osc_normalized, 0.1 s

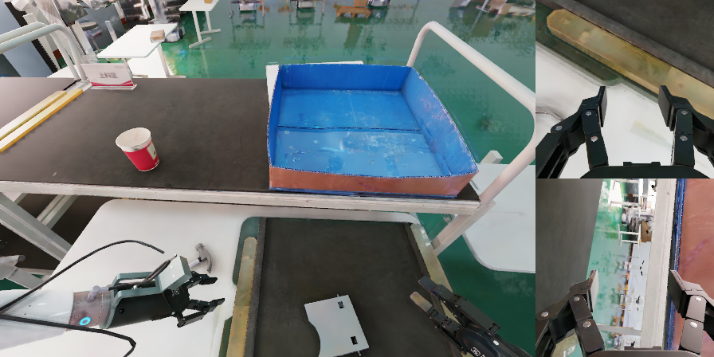R 409 -328 167, 85 51 -15, 9 12 99, 69. L 441 126 87, 32 -65 -69, -89 -46 3, 52. Camera 242 -20 696, 69 2 -72, -1 -100 -3

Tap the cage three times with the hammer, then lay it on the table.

[0.000, 0.000, 0.000, 0.000, 0.000, 0.000, -0.48, 0.029, 0.023, 0.005, 0.017, -0.006, -0.002, -0.14]
